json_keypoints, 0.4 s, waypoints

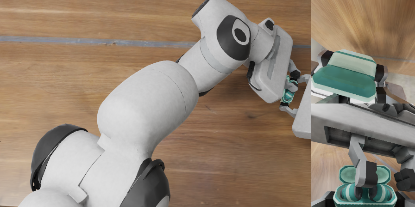R 540 -321 112, 38 81 -45, 91 -42 0, 61. L 562 -324 144, -41 -80 -45, 91 -32 -26, 29. Camera 154 1 1008, 37 0 -93, 0 -100 0
{"right": {"points": [494.6, -418.0, 165.8, 503.3, -304.0, 111.5, 576.3, -338.1, 111.5]}, "left": {"points": [611.0, -228.3, 197.6, 584.3, -331.8, 137.6, 539.4, -315.7, 150.2]}}

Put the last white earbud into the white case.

{"right": {"points": [494.4, -417.2, 167.5, 505.0, -305.9, 110.2, 573.0, -337.6, 110.2]}, "left": {"points": [612.1, -204.3, 247.1, 598.4, -304.2, 173.1, 533.3, -283.1, 190.3]}}
